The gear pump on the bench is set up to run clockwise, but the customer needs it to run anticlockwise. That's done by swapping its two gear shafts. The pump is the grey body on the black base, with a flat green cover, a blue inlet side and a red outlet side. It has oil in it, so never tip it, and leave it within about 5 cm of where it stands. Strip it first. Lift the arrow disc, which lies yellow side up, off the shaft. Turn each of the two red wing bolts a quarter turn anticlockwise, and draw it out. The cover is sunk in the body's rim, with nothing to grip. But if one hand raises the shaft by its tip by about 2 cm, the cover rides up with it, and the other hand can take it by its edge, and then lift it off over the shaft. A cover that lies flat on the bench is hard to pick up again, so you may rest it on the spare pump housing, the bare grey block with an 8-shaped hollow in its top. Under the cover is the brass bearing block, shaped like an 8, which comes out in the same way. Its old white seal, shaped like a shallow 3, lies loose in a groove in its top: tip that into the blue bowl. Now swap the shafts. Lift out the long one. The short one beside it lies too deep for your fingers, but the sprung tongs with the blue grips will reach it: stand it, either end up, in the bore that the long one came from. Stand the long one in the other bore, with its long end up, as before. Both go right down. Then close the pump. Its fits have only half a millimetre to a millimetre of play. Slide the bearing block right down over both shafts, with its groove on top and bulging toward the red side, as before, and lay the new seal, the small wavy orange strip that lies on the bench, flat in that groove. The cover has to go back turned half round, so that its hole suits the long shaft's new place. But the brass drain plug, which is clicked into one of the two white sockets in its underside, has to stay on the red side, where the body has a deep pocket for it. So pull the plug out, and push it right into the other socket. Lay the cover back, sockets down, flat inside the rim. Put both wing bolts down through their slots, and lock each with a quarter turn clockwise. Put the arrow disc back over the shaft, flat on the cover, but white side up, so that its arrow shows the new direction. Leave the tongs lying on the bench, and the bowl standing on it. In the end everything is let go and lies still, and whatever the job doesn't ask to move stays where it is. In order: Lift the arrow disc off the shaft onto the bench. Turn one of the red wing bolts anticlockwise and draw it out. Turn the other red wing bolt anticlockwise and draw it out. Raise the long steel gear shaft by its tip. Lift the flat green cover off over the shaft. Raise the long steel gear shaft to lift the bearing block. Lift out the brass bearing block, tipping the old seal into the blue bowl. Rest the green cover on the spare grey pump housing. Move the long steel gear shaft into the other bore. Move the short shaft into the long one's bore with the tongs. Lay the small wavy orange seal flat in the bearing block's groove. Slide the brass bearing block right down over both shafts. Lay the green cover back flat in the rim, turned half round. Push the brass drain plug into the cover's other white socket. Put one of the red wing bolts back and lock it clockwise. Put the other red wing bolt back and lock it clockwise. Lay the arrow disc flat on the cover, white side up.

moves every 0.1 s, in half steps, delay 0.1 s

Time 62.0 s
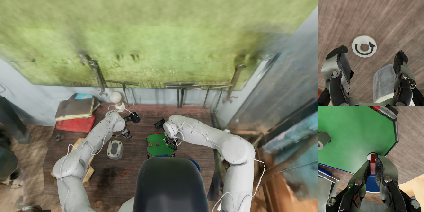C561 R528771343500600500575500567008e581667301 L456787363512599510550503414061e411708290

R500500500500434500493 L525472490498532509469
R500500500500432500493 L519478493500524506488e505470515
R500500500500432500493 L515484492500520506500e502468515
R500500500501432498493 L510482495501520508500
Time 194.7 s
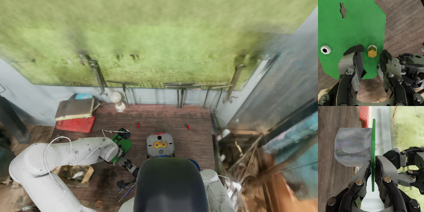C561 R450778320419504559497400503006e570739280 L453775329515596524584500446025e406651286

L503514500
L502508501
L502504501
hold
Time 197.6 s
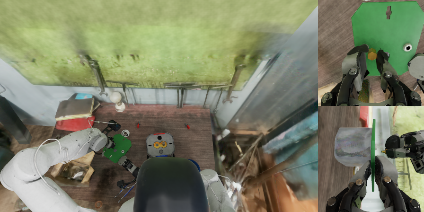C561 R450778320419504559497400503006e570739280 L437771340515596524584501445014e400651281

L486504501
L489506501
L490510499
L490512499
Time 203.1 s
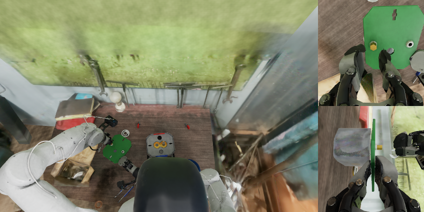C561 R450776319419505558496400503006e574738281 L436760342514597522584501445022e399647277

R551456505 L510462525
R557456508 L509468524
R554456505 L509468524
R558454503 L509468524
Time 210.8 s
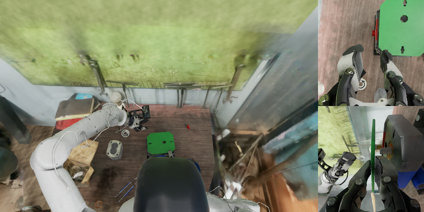C561 R524765329483507598500600493006e610742248 L490746359566574511516501401027e411661293

hold
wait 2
R500506500
R499510502
R499510502498500499495
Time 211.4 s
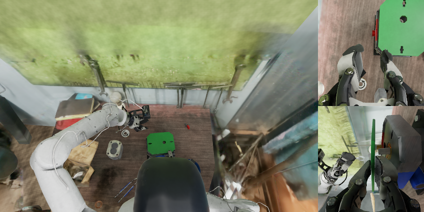C561 R524766329484507598500600492006e610742248 L490746359566574511516501401027e411661293

R499510502
R500508500
R500504500
R498504499
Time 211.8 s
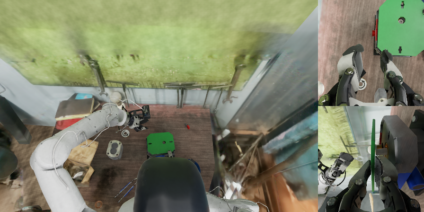C561 R524767329484508598500600492006e609742248 L490746359566574511516501401027e411661293

R498508499
R498510499
R498510499
R498508499
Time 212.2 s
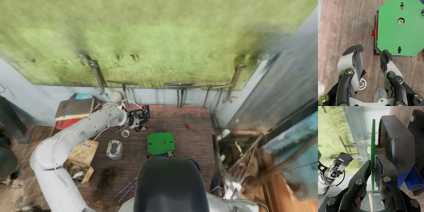C561 R524768329484508598500600492006e609742248 L490746359566574511516501401027e411661293

R500508497
R500510497
R500510500
R500510500
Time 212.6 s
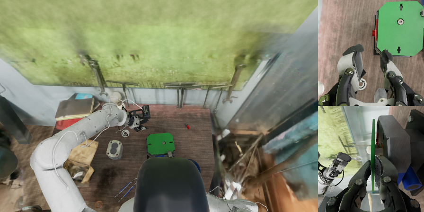C561 R524770329484508598500600492006e609743248 L490746359566574511516501401027e411661293

R498510499
R500506497
hold
hold
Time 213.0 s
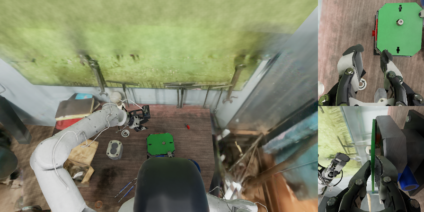C561 R524771329484508598500600492006e608743248 L490746359566574511516501401027e411661293

hold
R498500499500500500514
R500496500500500500508
hold
hold
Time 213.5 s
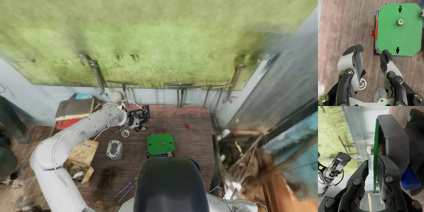C561 R524770329483507598500600492014e609743248 L490746359566574511516501401027e411661293

R502504494
R503506487
R504506480
R504502480
R504502480
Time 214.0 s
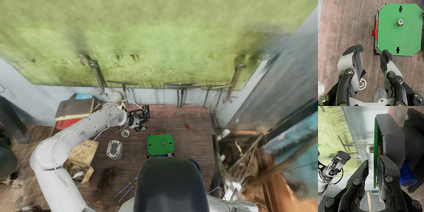C561 R524770326483508598500600492014e610742247 L490746359566574511516501401027e411661293

R506500478
R522478484498498499500
R536454492498498496500
R540448497502498494500e544466480
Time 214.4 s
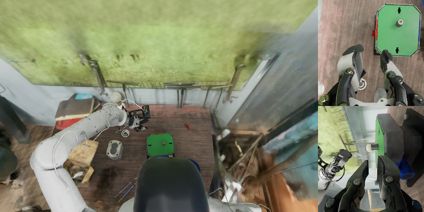C561 R528766323482509598502600491014e614739245 L490746359566574511516501401027e411661293

R532460515505492486514e539466489
R530476526503488476514
R532476539505488470509
R528476544508486467500
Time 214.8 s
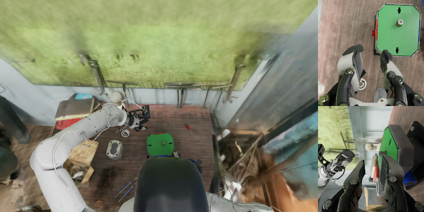C561 R534760327476510596518598494027e622731244 L490746359566574511516501401027e411661293

R530484545508484467500
R530490545508484467500
R530496542508486467500 L493518508504484495500
R530498542506486468500 L485536514509468492500
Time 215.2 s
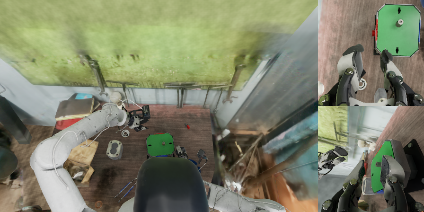C561 R538759335466513593541591502027e628722247 L490746361566573516521503402027e409662293

R530504542506486468500 L482548505506464490500
R531504543509486468500 L483548504505466491500
R533508545508486467500 L483550507505466491500
R533510545506486466500 L486550507506466490500
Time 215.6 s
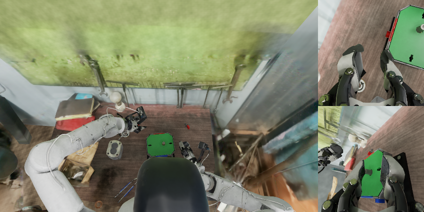C561 R543761342458518589560579512027e631716249 L486755365564567539547507412027e404667290

R533512545508486467500 L485550505506466490500
R533512545508486467500 L483550504505466491500
R532518542508486467500 L485550505505466491500
R531518543506486468500 L488548508506466490500e494558500
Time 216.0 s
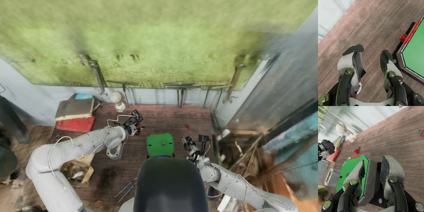C561 R548763350453524585575562524027e632713251 L481764368555559559569508428028e402675290

R531520543505486467500 L486548507506466490500e497562500
R528518544506486468500 L486548507506464490500
R525522541507486471500e494508513 L488550508508464491500
R527524539507486471500e491510513 L491550508508466491500
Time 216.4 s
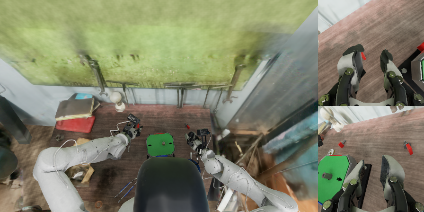C561 R554768358450533580584542535027e631712254 L477773371540551576586507450028e403687291

R528530541506486468500 L488550508506466490500
R528536544506486466500 L486548509506466490500
R525538544505486470500 L489546509508468491500
R522536535506488476500 L492540506507474492500
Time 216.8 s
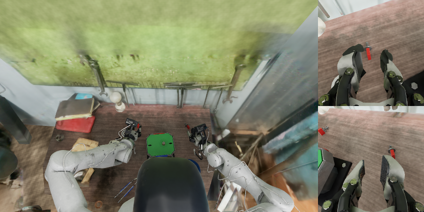C561 R559776366449541576586521546027e629713258 L473782374522544587596503474028e407699291

R517530529504492480500 L493532505502480494500
R510518516502496489500 L496518505501488496500
R507512514502496491500 L503506500
R507516514502494491500
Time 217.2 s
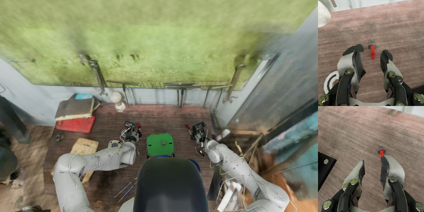C561 R561780370450545574586510551027e627715262 L472786374515542590599501483028e410706290

R507516514502494491500
R508514512502496491500
R506510511501498493500
R503510508500498494500
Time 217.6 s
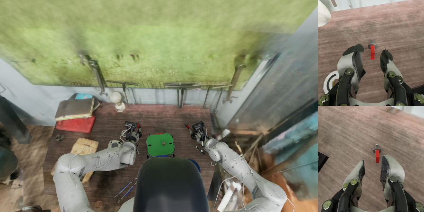C561 R563784372451547573584504554027e626715264 L472786374515542590599501483028e410707290

R503508508500498494500
R503510508502496494500
R503508508502496494500
R503504505
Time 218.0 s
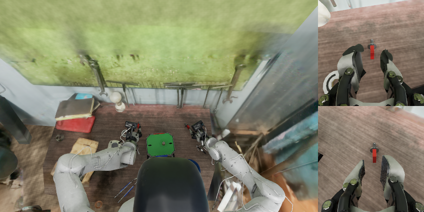C561 R564785373451549572583501556027e625716265 L472786374515542590599501483028e410707290

hold
hold
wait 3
R492514509 L501514511499500502500
R487528518 L503528521496500502500
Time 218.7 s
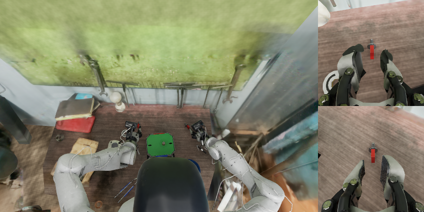C561 R563787375451549572583500556027e623717267 L473788376515543589599501483028e412708291

R484536521500502503500 L502534525495498503500
R488536519 L500534524
R493526508 L501522514
R495516506 L496516510
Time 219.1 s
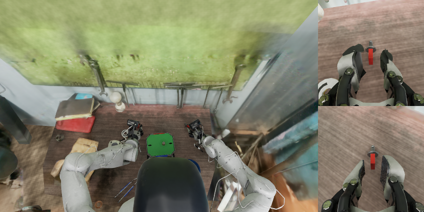C561 R561792378451548573584501555027e619720270 L474793379514544589599501484028e416710292

R495516506 L498516511
R495512503 L499512507
R498506499 L497506503
R501502498500500500472 L497502500497500500472
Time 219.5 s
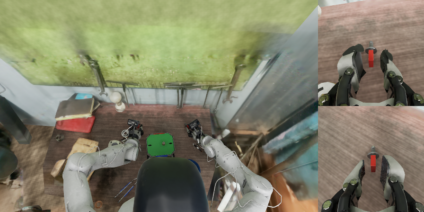C561 R560794379451548573584501555027e617721271 L474795381514544589599501484028e417711292

R501502498500500500472 L497502500497500500472
R501502498500500500486 L497498503500500500485
R501502498500500500493 L497500503500500500492
R501502498500500500493 L496500502500500500492
